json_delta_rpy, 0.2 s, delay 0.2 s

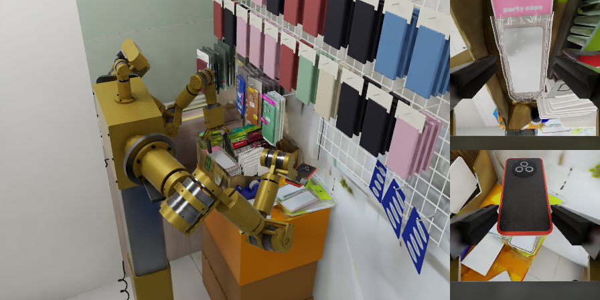R 587 -90 153, 60 37 -71, 53 -85 -1, 75. L 400 315 97, 7 -17 -98, 99 11 5, 81. Camera -265 -1390 1348, 31 76 -56, 93 -38 0

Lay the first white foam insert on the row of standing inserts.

{"right": {"grip": 0.71}, "left": {"position": {"x": 0.3, "y": 1.5, "z": -11.4}, "rotation": {"roll": 0.0, "pitch": 1.2, "yaw": 1.4}, "grip": 0.88}}
